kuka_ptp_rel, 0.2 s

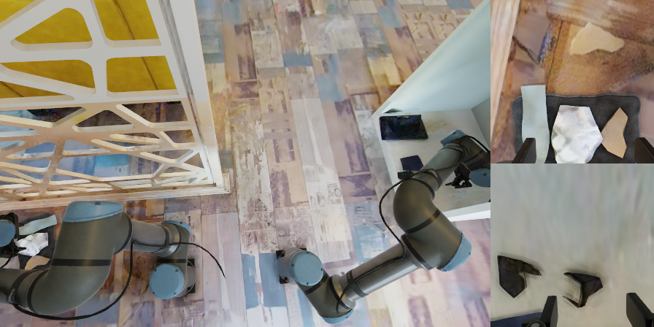R joints -148 -139 -51 -81 91 33, 316 -1001 117, 0 1 -100, -100 1 0, 62. L joints -7 -104 -98 -67 90 -202, 200 800 183, 0 0 -100, -96 -27 0, 87. Camera 60 3 1210, 34 -7 -94, -9 -100 4

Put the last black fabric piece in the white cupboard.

R: PTP_REL {A1 0.03, A2 0.07, A3 -0.17, A4 0.06, A5 0.00, A6 0.03}
L: GRIP(87.6)
